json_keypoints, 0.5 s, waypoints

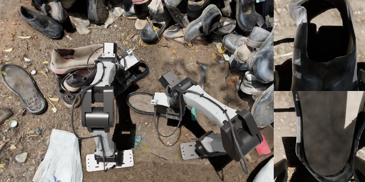R 183 -94 48, -3 4 -100, 96 -29 -4, 80. L 385 89 33, 19 -41 -89, -87 -50 4, 97. Camera -64 93 1063, 33 -4 -94, -12 -99 0
{"right": {"points": [187.0, -98.2, 168.3, 135.1, -79.6, 50.5, 231.0, -108.3, 46.4]}, "left": {"points": [361.6, 137.5, 139.9, 334.0, 59.6, 35.1, 435.2, 117.6, 30.5]}}

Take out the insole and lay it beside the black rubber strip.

{"right": {"points": [190.9, -100.6, 177.3, 144.2, -87.3, 56.7, 239.5, -117.4, 57.9]}, "left": {"points": [344.6, 170.6, 214.8, 319.1, 93.3, 108.7, 421.8, 151.4, 107.4]}}
